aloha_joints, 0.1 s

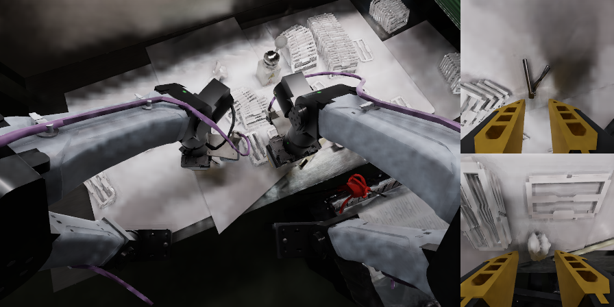R joints 17 86 44 -49 0 -4, 209 -164 37, -2 0 -100, 35 -93 0, 49. L joints -38 98 56 -50 0 53, 213 60 33, -3 2 -100, -100 3 3, 29. Camera 55 -13 573, 29 -1 -96, -3 -100 0
[-0.668, 1.718, 0.980, -0.866, 0.004, 0.925, 0.31, 0.300, 1.508, 0.776, -0.863, -0.004, -0.062, 0.53]

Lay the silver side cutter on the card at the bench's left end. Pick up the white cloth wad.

[-0.670, 1.748, 0.968, -0.796, 0.008, 0.915, 0.30, 0.286, 1.531, 0.740, -0.783, -0.008, -0.075, 0.51]
